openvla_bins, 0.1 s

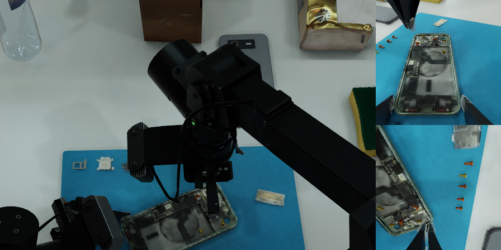R 24 66 885, -3 46 89, -4 -89 46, 4. L -73 156 875, 82 -14 56, 42 81 -41, 73. Camera 860, 2 -47 -88

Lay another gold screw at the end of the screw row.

129 124 130 128 122 116 0 128 128 128 128 128 128 182
